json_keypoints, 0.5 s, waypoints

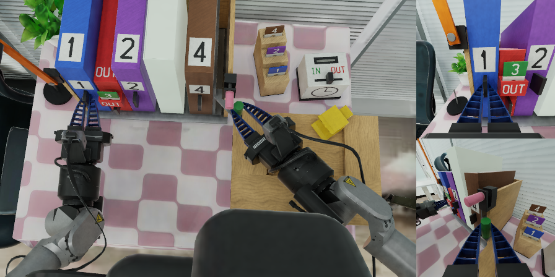R 398 -19 178, 72 67 -21, 68 -73 0, 20. L 422 322 126, 100 0 5, 0 -100 0, 8. Camera 96 33 1106, 25 1 -97, 5 -100 0
{"right": {"points": [312.6, -98.6, 202.9, 384.7, -3.8, 178.3, 412.2, -33.3, 178.2]}, "left": {"points": [302.6, 322.1, 119.8, 422.4, 308.4, 126.3, 422.4, 336.5, 126.4]}}

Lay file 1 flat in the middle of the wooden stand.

{"right": {"points": [314.0, -101.4, 203.1, 391.1, -11.8, 178.3, 409.9, -32.3, 178.3]}, "left": {"points": [249.0, 322.8, 122.7, 368.8, 313.2, 129.4, 368.8, 333.2, 129.5]}}
